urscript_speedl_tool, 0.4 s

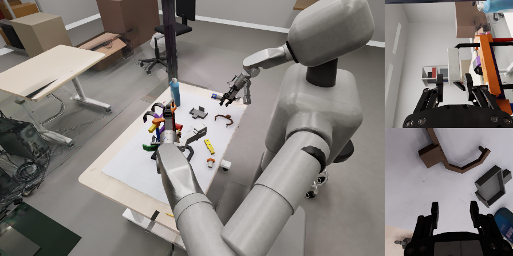R 198 769 1025, -48 87 -8, -77 -46 -43, 43. L -91 517 640, -8 0 100, -1 100 0, 29. Camera 844, 0 69 72, 100 0 0

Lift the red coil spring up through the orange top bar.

speedl(in_tool([-0.075, -0.121, -0.034, 0.40, 0.18, -0.17]), a=5) # right
rq_move(94) # right
speedl(in_tool([0.000, 0.000, 0.000, 0.00, 0.00, 0.00]), a=5) # left
rq_move(149) # left
